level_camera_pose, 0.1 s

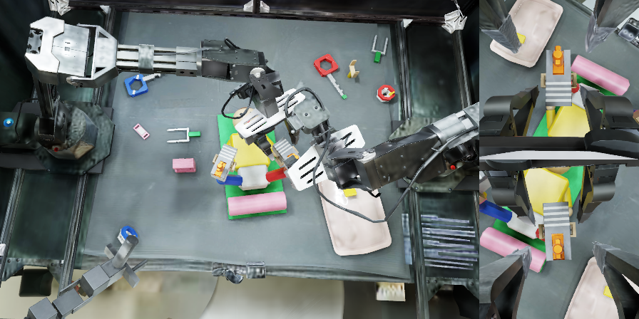R 131 674 207, -28 87 41, 83 0 56, 57. L 104 737 238, 29 88 -38, -81 2 -58, 55. Camera 909, 1 96 28, 100 -1 0
R533668302472587541583500556057 L526684309529588462419502442055

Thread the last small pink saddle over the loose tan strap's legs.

R533668302472587541583500556056 L526684310529588462419502442065
